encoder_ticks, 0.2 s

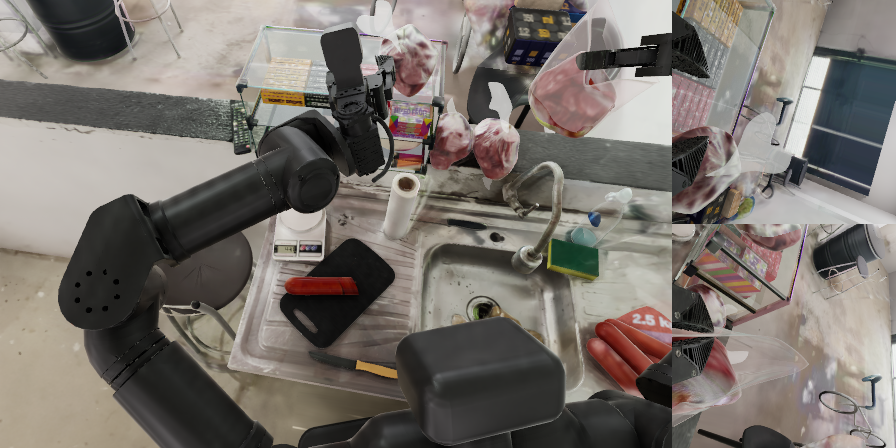R joints -117 -60 60 -64 -142 86 -52, 554 -359 527, 75 23 -62, 16 -97 -17, 4. L joints -122 36 -97 -107 134 -3 61, 630 14 508, 95 -19 -26, -12 -96 26, 54. Camera 36 147 977, 50 -7 -86, -15 -99 0
713,1365,2734,1318,434,3031,1454,4,663,2456,949,833,3569,2017,2741,54

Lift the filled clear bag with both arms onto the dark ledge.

765,1315,2717,1284,621,2998,1635,0,675,2312,967,869,3546,1865,2896,53
